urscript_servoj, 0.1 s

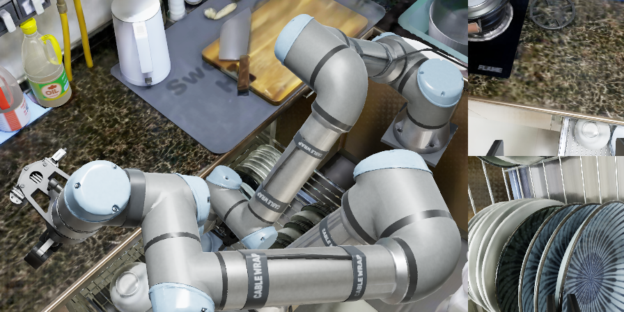R joints -18 -144 -85 -86 74 -86, 348 -21 -136, 5 -73 -69, 29 67 -69, 13. L joints -45 -52 -110 -85 70 41, 375 483 420, 49 1 -87, 1 -100 -1, 88. Camera -149 730 1337, 32 -49 -81, -83 -55 0
servoj([-0.3188, -2.5142, -1.4772, -1.5007, 1.2933, -1.5079]) # right
rq_move(217) # right
servoj([-0.7767, -0.9157, -1.9255, -1.4810, 1.2197, 0.7091]) # left
rq_move(0) # left

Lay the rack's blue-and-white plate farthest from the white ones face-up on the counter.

servoj([-0.3230, -2.5151, -1.4920, -1.4867, 1.2897, -1.5110]) # right
rq_move(216) # right
